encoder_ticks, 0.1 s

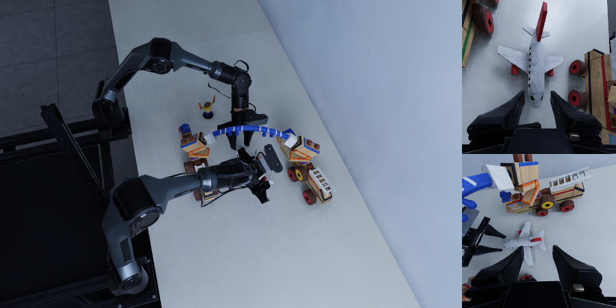R joints 20 102 -69 22 31 -3, 415 -128 158, 46 34 -82, 15 -94 -31, 55. L joints -16 134 -100 -40 67 75, 407 57 71, -13 -54 -83, -93 -21 29, 49. Camera 180 -662 1129, 15 54 -83, 97 -26 0
2271,3208,1260,2295,2404,2016,55,1871,3573,907,1596,2809,2906,49

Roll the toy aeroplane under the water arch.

2268,3210,1265,2303,2416,2007,56,1862,3578,898,1602,2790,2902,50
